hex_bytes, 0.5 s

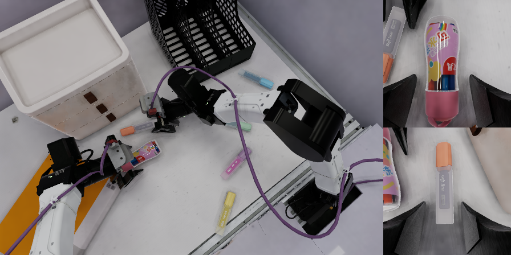R -129 731 216, -88 41 -23, -27 -3 96, 48. L -174 725 106, 75 50 43, 49 1 -87, 76. Camera 753, -1 96 27, 100 1 0

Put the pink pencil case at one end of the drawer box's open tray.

8067FB8028078087E7FFF800800800800800800FFF
